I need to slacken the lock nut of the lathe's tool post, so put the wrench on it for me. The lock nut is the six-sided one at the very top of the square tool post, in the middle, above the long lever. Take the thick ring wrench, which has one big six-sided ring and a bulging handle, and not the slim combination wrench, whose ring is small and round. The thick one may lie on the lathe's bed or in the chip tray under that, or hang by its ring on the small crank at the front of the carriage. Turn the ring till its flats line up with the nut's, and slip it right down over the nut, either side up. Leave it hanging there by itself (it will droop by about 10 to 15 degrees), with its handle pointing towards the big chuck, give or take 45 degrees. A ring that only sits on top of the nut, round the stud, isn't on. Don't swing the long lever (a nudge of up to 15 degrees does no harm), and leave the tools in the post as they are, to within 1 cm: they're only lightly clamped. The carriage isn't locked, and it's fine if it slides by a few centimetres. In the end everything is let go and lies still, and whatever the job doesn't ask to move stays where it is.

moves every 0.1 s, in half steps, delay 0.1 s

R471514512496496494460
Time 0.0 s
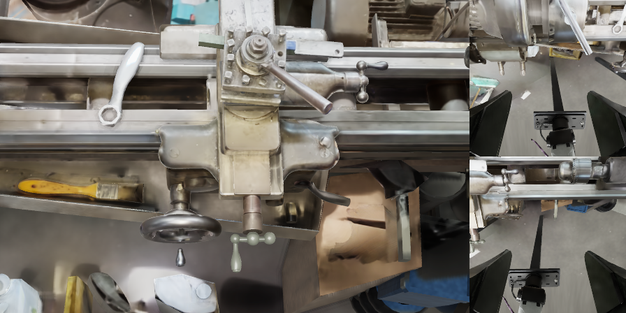C570 R581627325501587549600497503087 L420629318500587550600498502087

R442526523493492491460
R405540540491488485476
R388546550493490482500
R380542558497498481500
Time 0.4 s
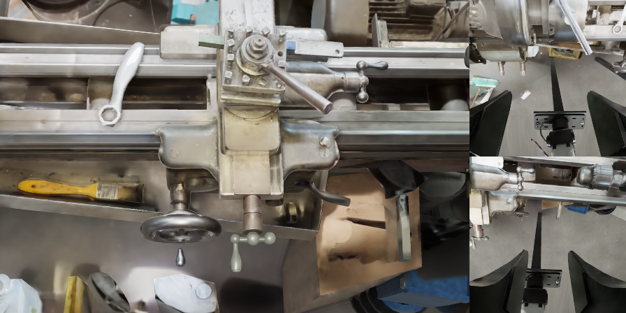C570 R569631328499589546599494514047 L420629318500587550600498502087

R377534559503504482500
R377524559509510489500
R375512560516514494500
R373508559519518501500
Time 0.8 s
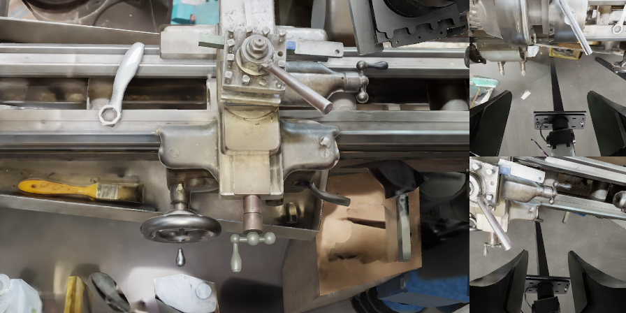C570 R545639335502591542596487523047 L420629318500587550600498502087

R370512556517520505500
R369524553516524509500
R367532552514528513500
R369544549511532515500
